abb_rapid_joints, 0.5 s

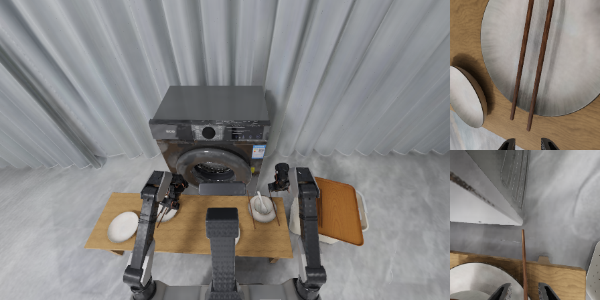R joints 1 121 -84 20 9 -3, 434 -305 396, 16 15 -98, 8 -99 -13, 18. L joints -12 128 -89 57 30 -16, 307 354 407, -33 53 -78, -13 -85 -51, 16. Camera -90 -29 1393, 66 2 -75, 0 -100 -3
T_ROB_R: MoveAbsJ [1.1,120.9,-83.7,19.7,8.9,-2.8], vmax, fine, tool0;
T_ROB_R: g_MoveTo 17.6;
T_ROB_L: MoveAbsJ [-11.6,127.8,-88.8,57.1,30.2,-16.3], vmax, fine, tool0;
T_ROB_L: g_MoveTo 16.1;

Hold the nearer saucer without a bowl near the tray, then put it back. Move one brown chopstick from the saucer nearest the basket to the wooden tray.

T_ROB_R: g_MoveTo 18.4;
T_ROB_L: MoveAbsJ [-24.2,129.4,-82.8,45.1,45.3,-24.1], vmax, fine, tool0;
T_ROB_L: g_MoveTo 16.5;
